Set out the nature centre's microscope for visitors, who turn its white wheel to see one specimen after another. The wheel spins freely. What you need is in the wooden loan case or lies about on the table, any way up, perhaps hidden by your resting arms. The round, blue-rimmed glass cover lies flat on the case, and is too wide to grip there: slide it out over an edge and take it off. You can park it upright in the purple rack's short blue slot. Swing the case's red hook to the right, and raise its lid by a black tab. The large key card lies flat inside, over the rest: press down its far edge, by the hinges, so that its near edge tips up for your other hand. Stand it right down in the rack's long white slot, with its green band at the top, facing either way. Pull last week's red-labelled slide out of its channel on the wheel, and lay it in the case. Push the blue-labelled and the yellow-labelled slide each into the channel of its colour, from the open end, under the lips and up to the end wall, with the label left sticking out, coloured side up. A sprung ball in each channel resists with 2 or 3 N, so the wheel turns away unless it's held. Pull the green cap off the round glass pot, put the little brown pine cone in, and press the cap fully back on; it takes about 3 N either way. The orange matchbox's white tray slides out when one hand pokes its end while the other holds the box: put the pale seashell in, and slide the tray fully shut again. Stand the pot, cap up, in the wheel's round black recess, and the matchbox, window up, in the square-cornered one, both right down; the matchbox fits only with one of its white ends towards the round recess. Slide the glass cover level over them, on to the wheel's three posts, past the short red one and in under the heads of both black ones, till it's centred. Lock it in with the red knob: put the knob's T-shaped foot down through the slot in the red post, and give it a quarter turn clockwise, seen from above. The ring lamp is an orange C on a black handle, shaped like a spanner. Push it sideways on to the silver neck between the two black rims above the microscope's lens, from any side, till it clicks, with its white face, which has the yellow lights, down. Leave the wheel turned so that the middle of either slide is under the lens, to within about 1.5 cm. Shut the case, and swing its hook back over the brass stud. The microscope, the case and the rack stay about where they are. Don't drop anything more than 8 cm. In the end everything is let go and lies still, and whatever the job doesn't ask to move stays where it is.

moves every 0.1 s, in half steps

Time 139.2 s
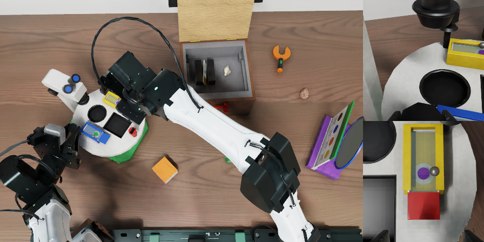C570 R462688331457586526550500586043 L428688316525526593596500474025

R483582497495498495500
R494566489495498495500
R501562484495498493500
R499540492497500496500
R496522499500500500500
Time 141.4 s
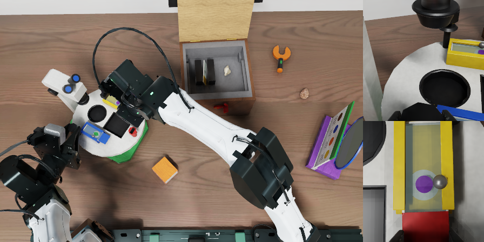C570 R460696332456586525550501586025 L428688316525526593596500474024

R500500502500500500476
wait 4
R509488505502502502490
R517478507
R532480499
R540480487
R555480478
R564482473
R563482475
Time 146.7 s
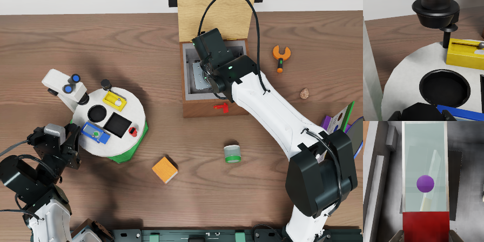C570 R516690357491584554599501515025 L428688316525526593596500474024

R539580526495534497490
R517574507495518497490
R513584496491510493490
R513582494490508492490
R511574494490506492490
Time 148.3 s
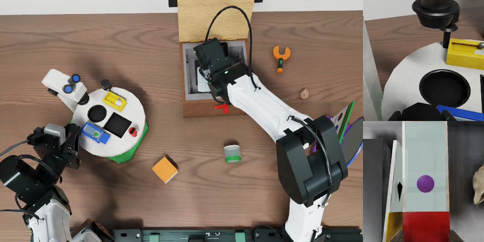C570 R520703359498585553600500503025 L428688316525526593596500474024

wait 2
R498502500
R498508500
R498518500
R500528500
R502532498
R501530496
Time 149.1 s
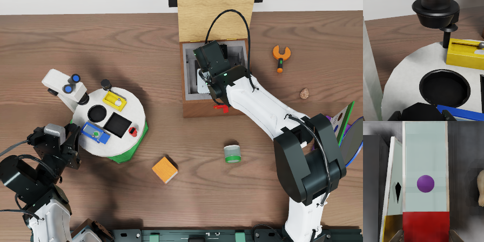C570 R520706360498584554600500503025 L428688316525526593596500474024

R500520498
R500514498
R500510498
R500508498
R500508498
R500508498
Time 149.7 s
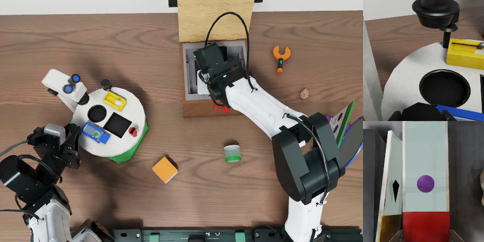C570 R520707360498584554600500503025 L428688316525526593596500474024

R500506498
R500506498
R500506498
R500506498
R502506498
R502506498
R500504498
R502504498
R500504498
R502494498502502500490
R504482499504502499490
R504484499
R504484501
R504484501504502499504
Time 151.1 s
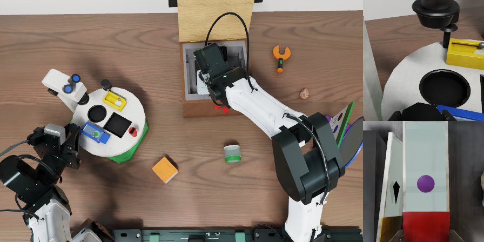C570 R520707360498584554600500503025 L428688316525526593596500474024

R506484501
R504484499
R504484499
R504484501
R506484501504502499514
R504484501504502499512
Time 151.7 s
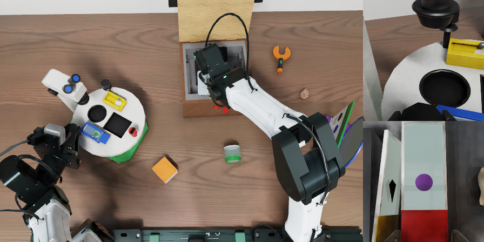C570 R520708360499584554600499503033 L428688316525526593596500474024

R500482502504500501507
R496480503
R494482503
R494484503
R494494503
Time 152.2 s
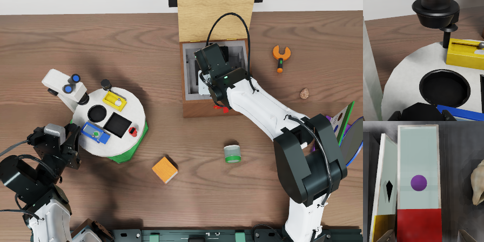C570 R521706360500583555600499502037 L428688316525526593596500474024

R496502503
R494494503
R493484505503500504500
R493476505500500502500
R494468503498500502500
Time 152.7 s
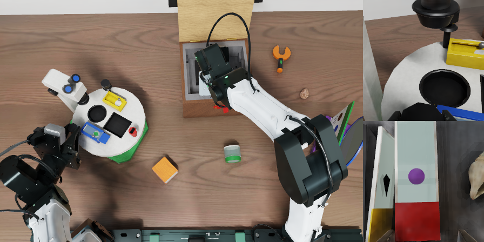C570 R521707359500584554600498502037 L428688316525526593596500474024

R493464509
R492462514
R489466518507500505500
R489470516507500505500
R489474516507500505500
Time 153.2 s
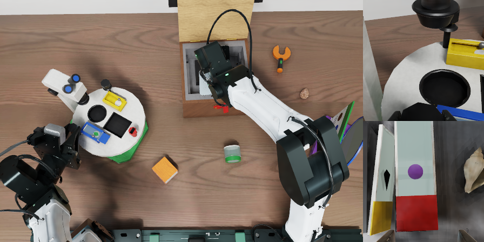C570 R522704357501585552600497503037 L428688316525526593596500474024

R491476516505500503500
R491476516505500503500
R489476518507500505500
R490484514505500503500
R495494507
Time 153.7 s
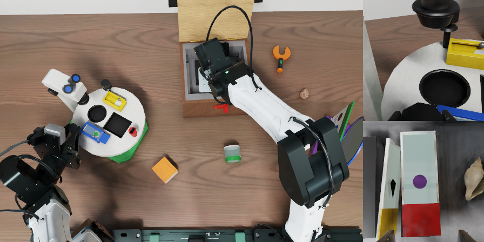C570 R521702359500584554600498503037 L428688316525526593596500474024

R497496507
hold
R498504500
R498504500
R498504500
R500506500
R500506500
R500506498
R500506498
R500506498
R497516505494498499500
R492526510490498500500
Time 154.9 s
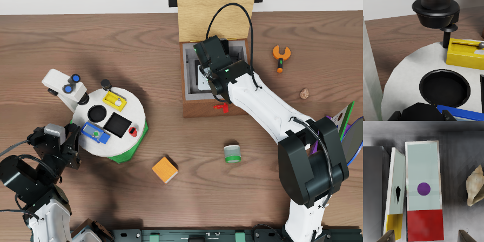C570 R520700360499584554600499503037 L428688316525526593596500474024

R482528525484498499487
R480530536477496498487
R476522549478496500484
R477516555480496501490
R480514550484496501490
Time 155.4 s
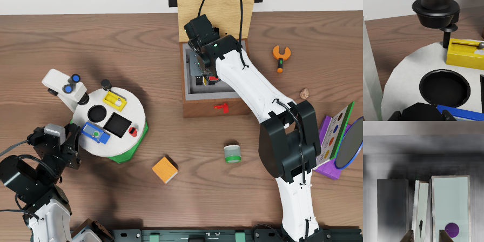C570 R515702369499591542600499504013 L428688316525526593596500474024

R483518542484496501495
R493540517486496498500
R502558502487496498500
R509560492487496496500
R510558490489498496500
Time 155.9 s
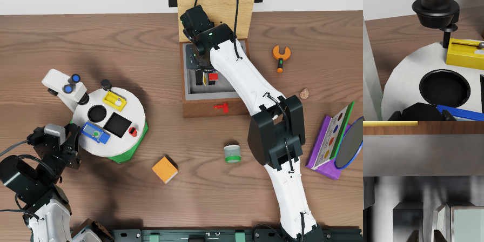C570 R512704372498592538600500505009 L428688316525526593596500474024

R510534498495498497500
R509508505502498498500
R509506503
R510508500
R512510498
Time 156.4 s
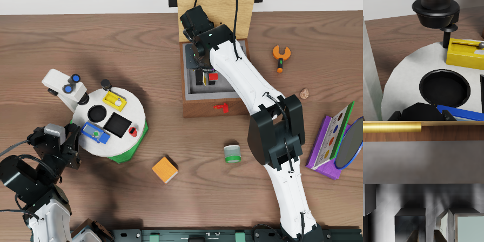C570 R512704373497592539600501505009 L428688316525526593596500474024

R512510498
R512510498
R512510498
R511510496
R510508496
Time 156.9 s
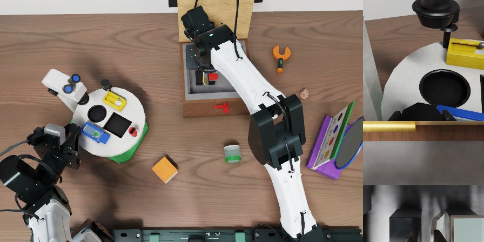C570 R512705373497592539600500505009 L428688316525526593596500474024

R506504497
hold
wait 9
R502498500
R504498501502502498500
R504496501
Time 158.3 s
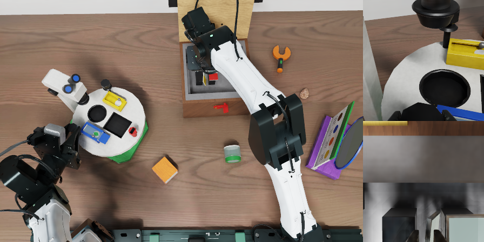C570 R513706373499592539600499506009 L428688316525526593596500474024

R504496501
R502500500
R500504498
hold
hold
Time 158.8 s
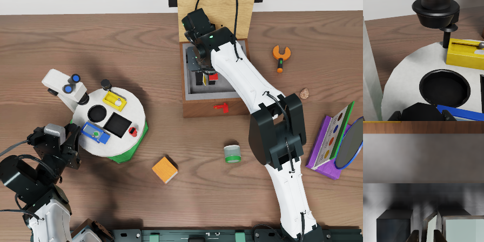C570 R514707373500592539600498505009 L428688316525526593596500474024

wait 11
R500500500
R500502500
R498504500
R498508502
R498508502
R498508502
R498506502
R500506502
R498506502
R498508502
R500508502
R498512502
R500516502
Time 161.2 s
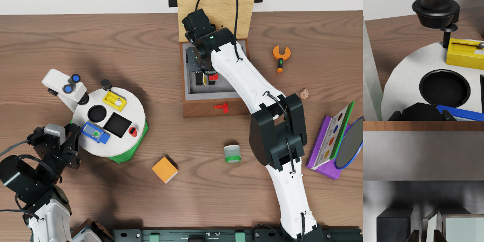C570 R514707373499592539600499505009 L428688316525526593596500474024

R500518502
R500518500
R500518498
R500518498
R500518498
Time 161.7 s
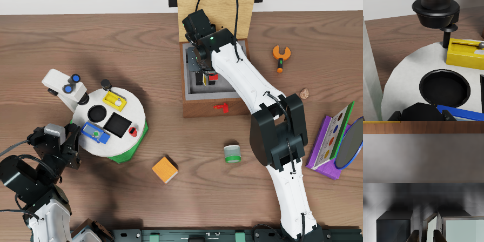C570 R514707373499592540600499505009 L428688316525526593596500474025

R500518498
R500518498
R500518498
R500516498
R500516498
R500516498
R500516498
R500516498
R500514498
R500514498
R500514498
R500514498
R500514498
R500514498
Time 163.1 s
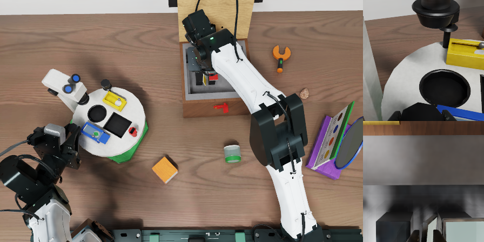C570 R514707374499591540600499505008 L428688316525526593596500474025

R500512498
R500512498
R500512498
R500510498
R500510498
R499510496
R500510498
R500510498
R500510498
R500510498
R500510498
R500510498
R500510498
R500510498
R500510498
R500510498
R500510498
R500510498
R500510498
R500510498
R500510498
R500510498
R500510498
R500510498
R500510498
R500510498
R500510498
R500510498
R500510498
R500510498
R500510498
R500510498
R500510498
R500510498
R500510498
R500510498
R500510498496500501495
R499510496496500501495
R500504498
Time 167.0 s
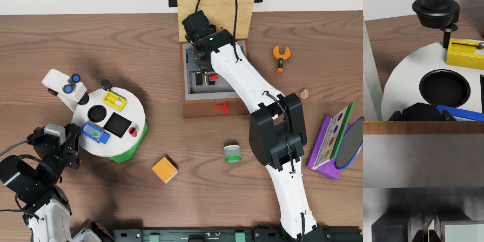C570 R514708374500592540600498504003 L428688316525526593596500474025

R498504498
R500504498
R500500500500500500500
R500500500500500500504
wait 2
R498494500500500502490
R498488500
R495468507505498503498
R490448514509498507498
R490448512507498505498
R490448510503498506498
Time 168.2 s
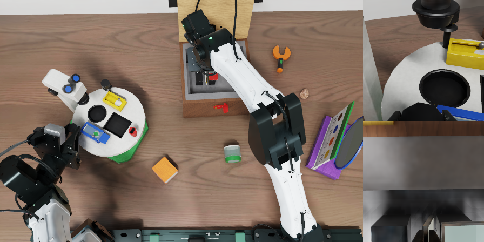C570 R514708374501592539600497504003 L428688316525526593596500474025

R489440508505498505498
R490432510507498507498
R495434505507498505498
R496436503509500505498
R497438507511500504498
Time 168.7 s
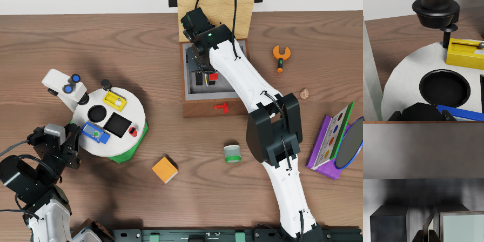C570 R514708372502594535600496504003 L428688316525526593596500474025

R495438509511500506498
R495438509511500506498
R493436509511500506498
R494436511513498506498
R494436511513500506498
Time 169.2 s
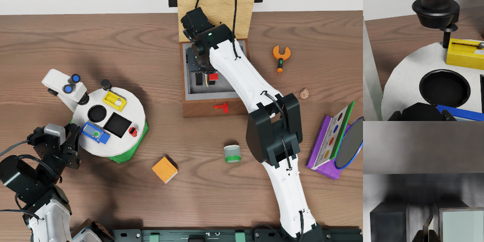C570 R514707372502594534600496504003 L428688316525526593596500474025

R494440511513500506498
R496444511513500506498
R497452507511500504498
R499458504509500503498
R499472504507500503498
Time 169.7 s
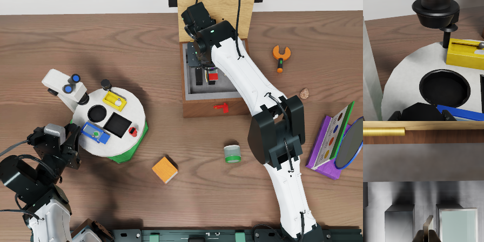C570 R514701373500592539600499504003 L428688316525526593596500474025

R500488502
hold
R502506500
R502508500
R502508500
R502508498
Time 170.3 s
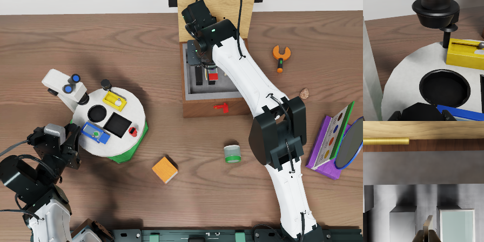C570 R513699374499591540600499504003 L428688316525526593596500474025

R502508498
R502508498
R504508497
R504508497
R501508496
R502506498
R502504498
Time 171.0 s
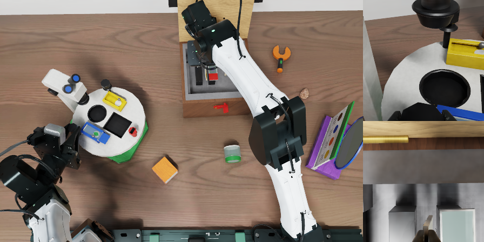C570 R513700374499592540600499504003 L428688316525526593596500474025

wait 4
R497496484497498496498
R495490470495496497498
R496466454
R492438444
R489434427506498499498
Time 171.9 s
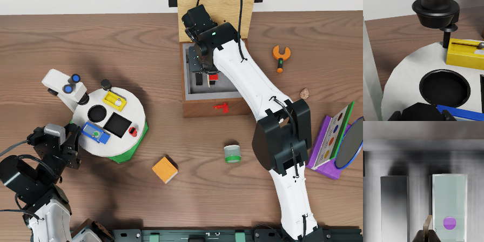C570 R515697366502593536600496505003 L428688316525526593596500474025

R489448415506498497498
R492474394505498495499
R494490381505500493499
R496496371503500491498
R496492373505502491499
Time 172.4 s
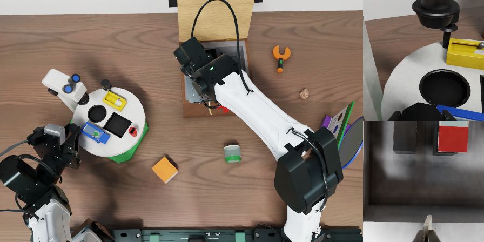C570 R515693341505593537599491509003 L428688316525526593596500474025

R498500393507502491499
R499508411508502488499
R502546429508500476499
R503580437506498466499
R509596434507494456499
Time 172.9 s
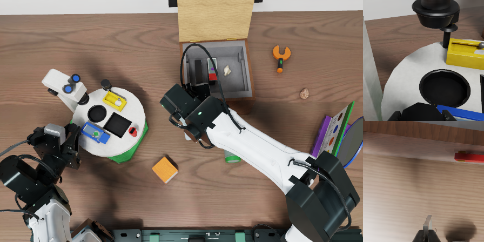C570 R514699323514591540597480513003 L428688316525526593596500474025

R515598433510492452499
R521592431511492445499
R527580430513492445499
R526564441514492451499
R528556449513494455499
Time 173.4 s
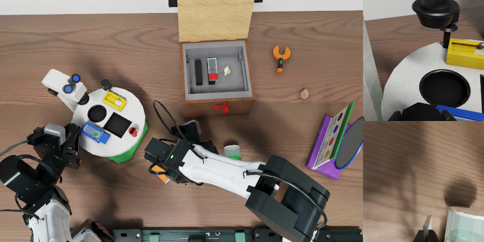C570 R517716306539580546583448521003 L428688316525526593596500474025

R520554472511498470499
R514554489509500482499
R510546498507502491499
R508538499505500493499
R497524507504502497499
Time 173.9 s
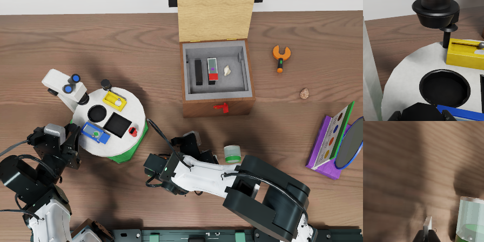C570 R519722303545575549578441520003 L428688316525526593596500474025

R488514512504504501499
R488510512
R488508510
R487508508
R487510508
R487510508
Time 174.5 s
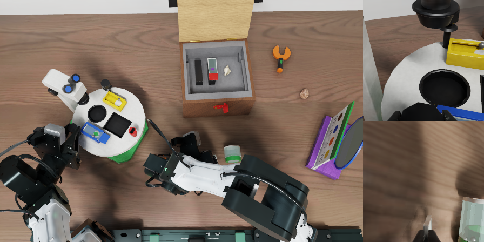C570 R519723303544575549579441519003 L428688316525526593596500474025

R487510508
R493506507
R497502505
R498502502
hold
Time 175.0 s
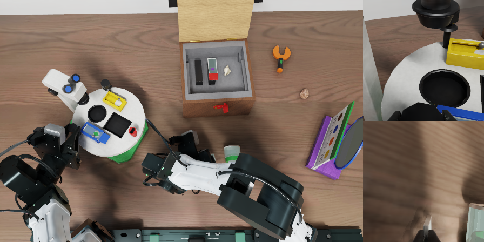C570 R517724304545574550579441517003 L428688316525526593596500474025

hold
hold
hold
R500502498500500500514
R500502498498500500507
hold
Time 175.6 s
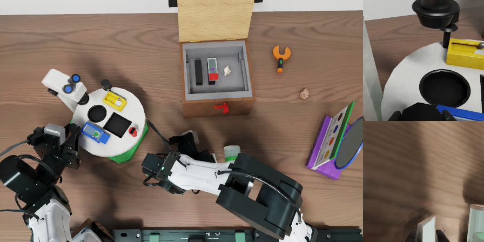C570 R517724305545574550579441517009 L428688316525526593596500474025

hold
hold
hold
hold
R498500500500498500515
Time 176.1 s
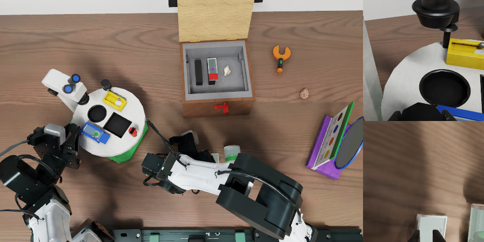C570 R517724304545574550579441517011 L428688316525526593596500474025

R498500500500498500515
R500498500500498500508
hold
hold
hold
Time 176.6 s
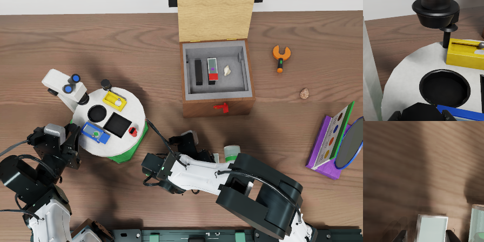C570 R517724304545574550579441518022 L428688316525526593596500474025

R489492504503500504500
R477486510503500506500
R469478507503500506500
R465476500
R485478482499502506500
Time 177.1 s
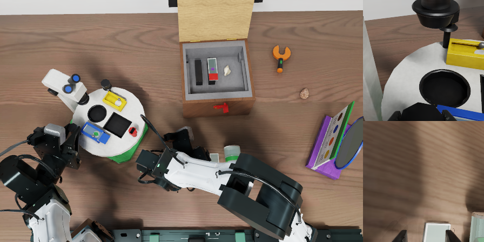C570 R513721306542575551580443517022 L428688316525526593596500474025

R497480470498502511500
R516472451496500533514
R531460432497500555514
R535466421495498568514
R534484415493496566508
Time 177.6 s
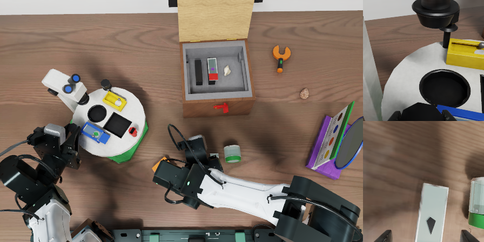C570 R516715297516583553594470518041 L428688316525526593596500474025

R535512421489496555509
R532524427487498545506
R523522445487500533505
R517518458490500522500
R508512474492500514500
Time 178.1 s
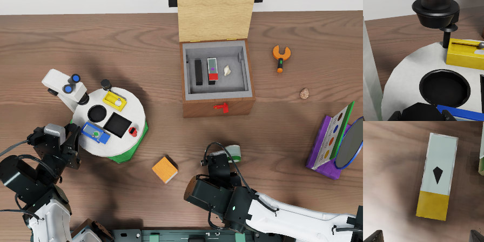C570 R520717287492586550598497521050 L428688316525526593596500474025

R507510483495500505500
R506508487
R506508489
R506508489
R507508491
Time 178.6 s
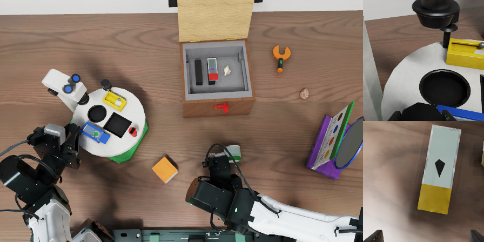C570 R521717286491587549598498521050 L428688316525526593596500474025

R505506493
R503502495
hold
hold
hold
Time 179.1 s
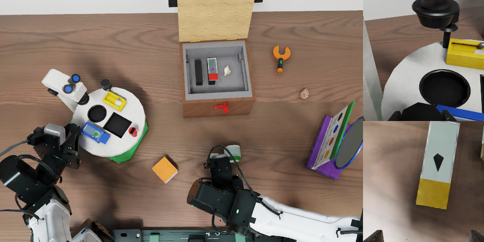C570 R521718285490587548598499521050 L428688316525526593596500474025

hold
R494500513500506502500
R488500524502512502500
R490514536502524502500
R492524548502534502500
R503534540502532500500
